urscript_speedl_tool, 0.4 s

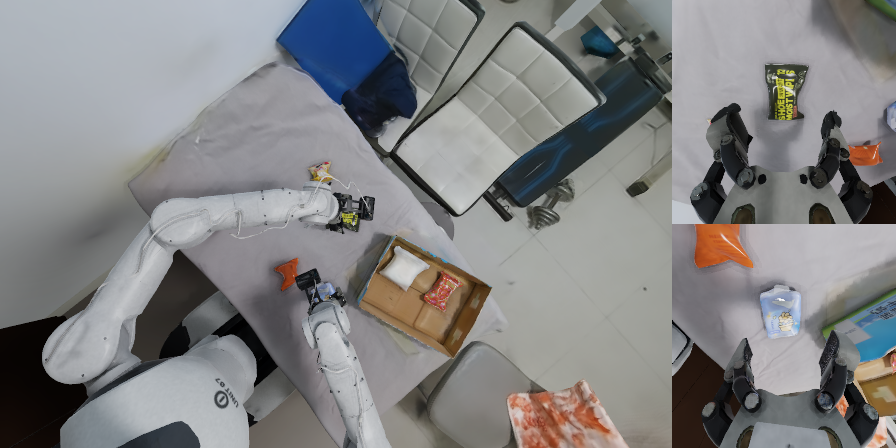R -37 1036 -155, -4 99 11, 91 -1 41, 97. L 13 1047 117, 30 95 -1, -9 2 -100, 100. Camera 1146, -1 100 8, 100 1 0

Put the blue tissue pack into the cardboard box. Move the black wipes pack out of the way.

speedl(in_tool([0.005, -0.019, 0.018, 0.05, -0.04, -0.04]), a=5) # right
rq_move(47) # right
speedl(in_tool([0.000, -0.005, 0.000, 0.00, 0.02, -0.03]), a=5) # left
rq_move(43) # left
